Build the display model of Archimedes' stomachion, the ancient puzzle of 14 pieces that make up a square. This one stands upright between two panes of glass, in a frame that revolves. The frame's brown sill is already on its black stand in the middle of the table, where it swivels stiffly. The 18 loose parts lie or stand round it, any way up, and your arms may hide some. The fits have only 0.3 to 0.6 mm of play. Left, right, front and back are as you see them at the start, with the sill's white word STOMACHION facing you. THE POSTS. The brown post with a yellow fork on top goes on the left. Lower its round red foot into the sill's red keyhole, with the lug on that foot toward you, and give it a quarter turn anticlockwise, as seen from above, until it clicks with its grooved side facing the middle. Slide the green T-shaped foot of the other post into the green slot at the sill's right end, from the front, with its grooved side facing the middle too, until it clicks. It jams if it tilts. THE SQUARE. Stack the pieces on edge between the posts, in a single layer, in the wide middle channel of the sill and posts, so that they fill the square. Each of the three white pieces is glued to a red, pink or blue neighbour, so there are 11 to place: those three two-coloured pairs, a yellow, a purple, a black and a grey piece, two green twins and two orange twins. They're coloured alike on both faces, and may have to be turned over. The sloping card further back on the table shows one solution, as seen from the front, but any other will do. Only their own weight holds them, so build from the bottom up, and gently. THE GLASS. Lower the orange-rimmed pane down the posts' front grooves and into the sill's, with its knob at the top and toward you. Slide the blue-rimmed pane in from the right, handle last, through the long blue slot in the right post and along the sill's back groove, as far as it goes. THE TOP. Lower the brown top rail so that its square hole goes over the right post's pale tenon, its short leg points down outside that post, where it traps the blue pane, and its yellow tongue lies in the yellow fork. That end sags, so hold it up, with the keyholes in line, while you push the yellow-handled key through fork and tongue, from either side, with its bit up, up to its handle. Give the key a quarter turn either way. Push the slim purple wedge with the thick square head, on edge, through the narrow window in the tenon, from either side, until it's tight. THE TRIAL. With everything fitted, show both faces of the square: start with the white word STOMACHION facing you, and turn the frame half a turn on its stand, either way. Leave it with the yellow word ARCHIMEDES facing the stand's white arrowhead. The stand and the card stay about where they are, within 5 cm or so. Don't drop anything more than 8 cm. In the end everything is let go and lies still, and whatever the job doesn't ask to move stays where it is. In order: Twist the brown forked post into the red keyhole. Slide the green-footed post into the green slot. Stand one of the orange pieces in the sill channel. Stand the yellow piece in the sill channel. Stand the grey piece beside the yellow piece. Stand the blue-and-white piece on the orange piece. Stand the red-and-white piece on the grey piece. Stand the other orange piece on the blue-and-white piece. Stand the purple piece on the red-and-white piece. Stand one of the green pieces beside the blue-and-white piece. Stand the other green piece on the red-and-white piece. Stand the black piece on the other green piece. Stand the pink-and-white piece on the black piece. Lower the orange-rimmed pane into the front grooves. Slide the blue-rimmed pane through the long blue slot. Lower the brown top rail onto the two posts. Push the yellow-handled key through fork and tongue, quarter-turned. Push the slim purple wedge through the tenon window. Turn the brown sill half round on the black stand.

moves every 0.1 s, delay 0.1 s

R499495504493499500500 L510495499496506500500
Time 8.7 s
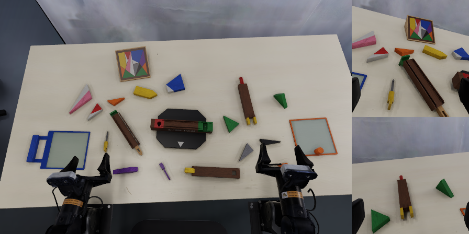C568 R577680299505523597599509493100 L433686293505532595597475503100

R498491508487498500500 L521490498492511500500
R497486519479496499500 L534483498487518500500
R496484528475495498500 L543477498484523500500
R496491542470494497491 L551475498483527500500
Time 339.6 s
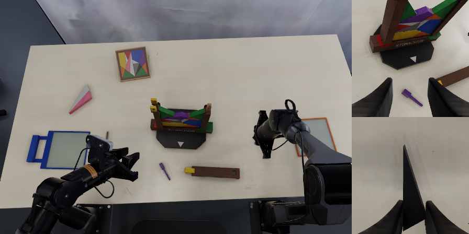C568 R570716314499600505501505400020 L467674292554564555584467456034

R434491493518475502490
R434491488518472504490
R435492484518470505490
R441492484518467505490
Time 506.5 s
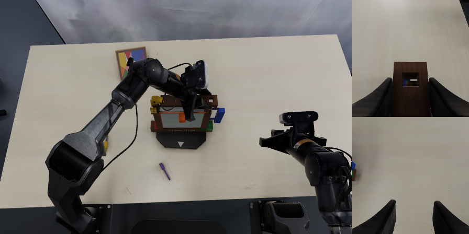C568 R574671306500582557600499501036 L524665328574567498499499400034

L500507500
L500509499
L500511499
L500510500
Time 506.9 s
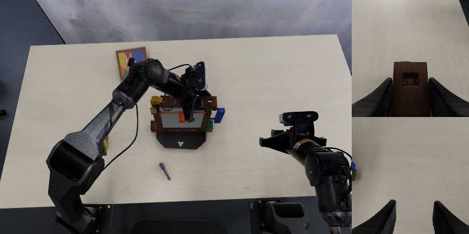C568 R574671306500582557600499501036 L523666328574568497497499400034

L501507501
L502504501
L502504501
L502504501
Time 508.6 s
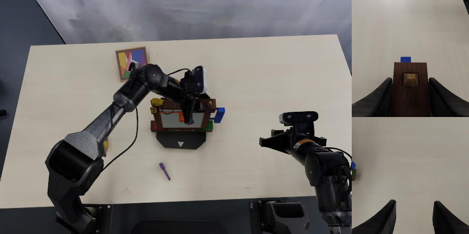C568 R574671306500582557600499501036 L524670328575566499498500400034

L497510501
L497512501
L496514501
L496513501
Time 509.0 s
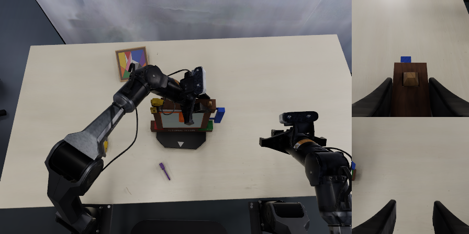C568 R574671306500582557600499501036 L524671328576566499498500400034

L496513501
L496513501
L496513500
L496513501
L496513501
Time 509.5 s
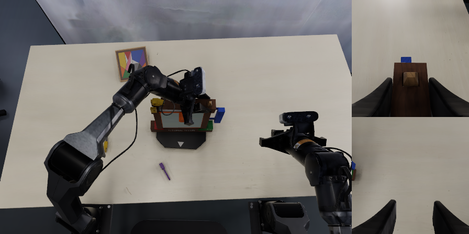C568 R574671306500582557600499501036 L524671328576565499498501400034

L496513500
L497512500
L498505500499500501490
L500499500499500500490
L499499500
L499498499
L499498499499499499490
L499497499499497499490
L499498499
L499498500
L499498500
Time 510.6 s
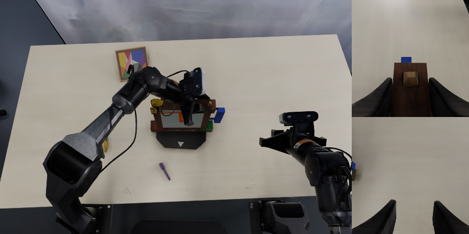C568 R574671306500582557600499501036 L524671328577564500499501400034

L499498500
L499497500
L499497500
L499497500
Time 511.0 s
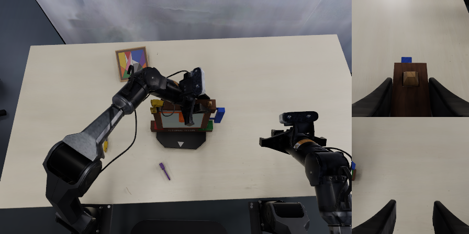C568 R574671306500582557600499501036 L524671328577564500501500400034

L499498500
L499498500
L500498500
L500498500
hold
L500498500
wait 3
L499500501501501498490
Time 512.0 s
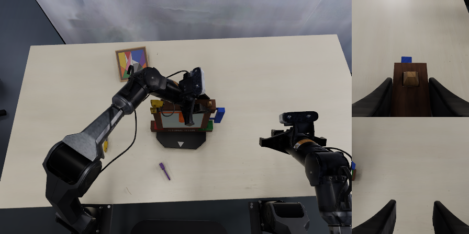C568 R574671306500582557600499501036 L523671328577564500501499400034

L498500502502501496490
L498502502502501495490
L499503502501500495490
L499504502500500496490
L499504502
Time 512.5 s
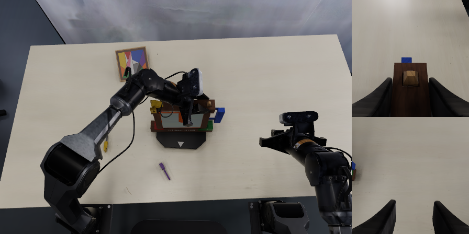C568 R574671306500582557600499501036 L523671328579561501501501400034

L499504502
L499504502
L499503502
L499503502
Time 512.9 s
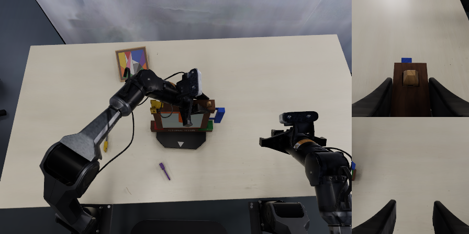C568 R574671306500582557600499501036 L523672328580560501501500400034

L499503502
L499503502
L499503502
L500503501
L500503501
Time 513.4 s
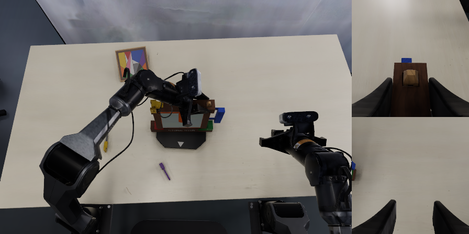C568 R574671306500582557600499501036 L523672328580560501500501400034

L499502501
L500502501
L500502501
L500502501
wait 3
L500503500
L500504500499501500490
L500506500
L500507500
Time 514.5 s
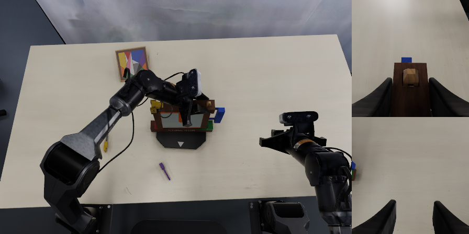C568 R574671306500582557600499501036 L523672328580560500500500400034

L500506499
L500506500
L500504500
L501503500
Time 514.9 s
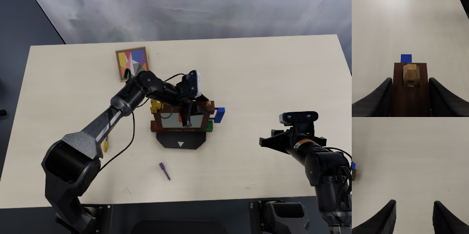C568 R574671306500582557600499501036 L523674328580560500500499400034

L501502499
L500502499
L500502500
L500502500
L500502499
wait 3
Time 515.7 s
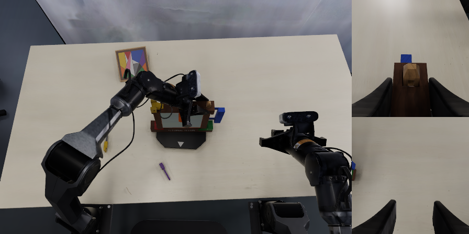C568 R574671306500582557600499501036 L523674328581559500500500400034

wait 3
L500501501
hold
L500501501500500500516
L500501501500500500516
L500501501500500500513
L501497499
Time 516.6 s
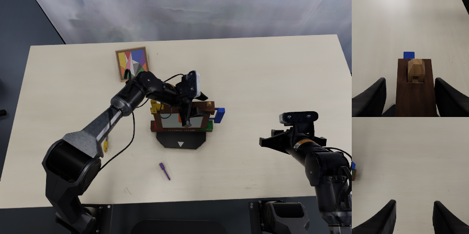C568 R574671306500582557600499501036 L523676329580560500500500400048

L502494497
L502493497
L502494497
L496489497
L490484497
L483479497
L479478497
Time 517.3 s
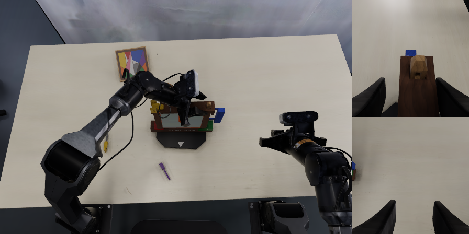C568 R574671306500582557600499501036 L521674330580559501501501400048

L471477493498498501500
L465476490497495503500
L455475483495490505500
L447475479495486507500
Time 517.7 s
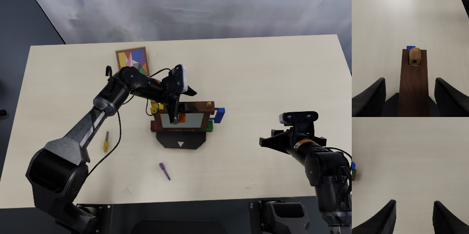C568 R574671306500582557600499501036 L512666329580560504505500400048

L440482476493479509500
L436489476492475510500
L436509484491469510495
L437525493490465510495
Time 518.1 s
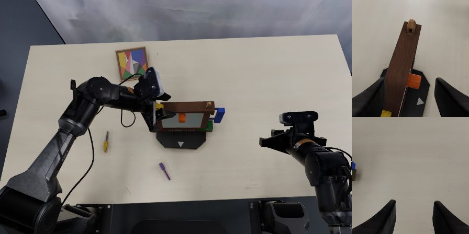C568 R574671306500582557600499501036 L493659321571568518528496404047

L441540501491463509495
L443547507493462508500
L446550508495464507500
L447550508496465506500
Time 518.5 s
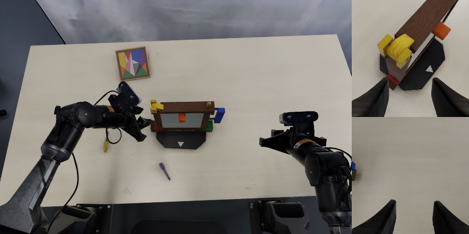C568 R574671306500582557600499501036 L474672319553578534563491423042

L448550505498467505500
L448550502500468505500
L448549497501469505500
L449548494502470505500
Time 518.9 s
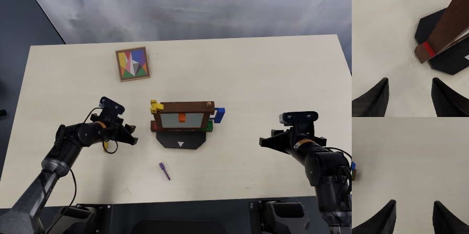C568 R574671306500582557600499501036 L458690319533583546587493451042

L450545488504472504500
L451543483506473503500
L458537479507477502500
L463531478507480501500
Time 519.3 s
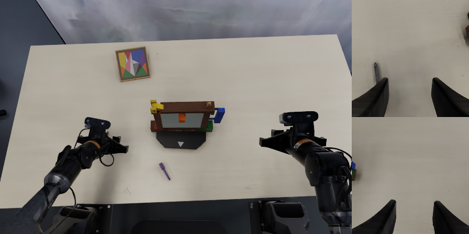C568 R574671306500582557600499501036 L442706313513583554598498481042

L472522480507485500500
L478516482506488500500
L487508490505492499500
L493502497504496499500
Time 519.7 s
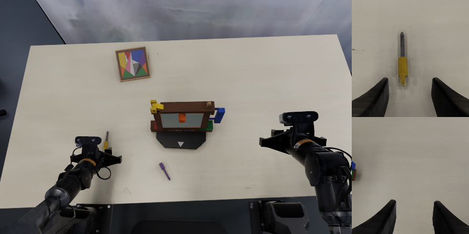C568 R574671306500582557600499501036 L433714305502581559600500497042

L497499501503499500500
L498498501
L498499500
hold
